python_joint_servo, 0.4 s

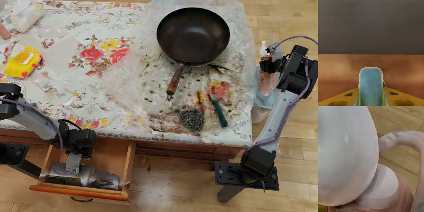R joints -24 158 107 4 -38 -40, 595 -620 370, 75 33 -57, 47 -88 10, 34. L joints -79 123 45 -7 -2 102, 65 170 327, 5 -9 -99, 1 100 -9, 17. Camera -233 -224 1309, 49 9 -87, 10 -99 -5
right.servo_j([-0.425, 2.755, 1.876, 0.066, -0.658, -0.695])
right.gripper.move(0.034)
left.servo_j([-1.376, 2.143, 0.790, -0.121, -0.037, 1.776])
left.gripper.move(0.017)

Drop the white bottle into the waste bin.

right.servo_j([-0.427, 3.030, 2.047, 0.154, -0.676, -0.677])
right.gripper.move(0.000)
left.servo_j([-1.370, 2.150, 0.779, -0.172, -0.043, 1.778])
left.gripper.move(0.034)
